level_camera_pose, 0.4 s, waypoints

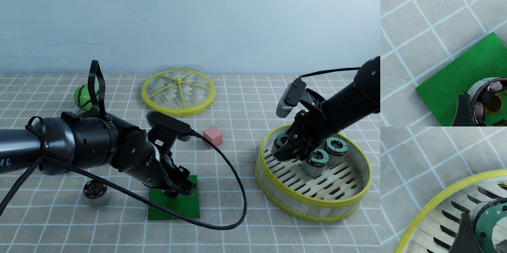R 194 432 423, -44 87 23, 47 1 88, 45. L -35 453 351, 26 88 39, 83 0 -55, 45. Camera 514, 0 67 75, 100 -1 0
R549608356456587523547501588045 L491613338526588539583500445045

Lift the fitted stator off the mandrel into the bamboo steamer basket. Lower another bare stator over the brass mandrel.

R549613356457588522548502588038 L492616338526588539583500445038
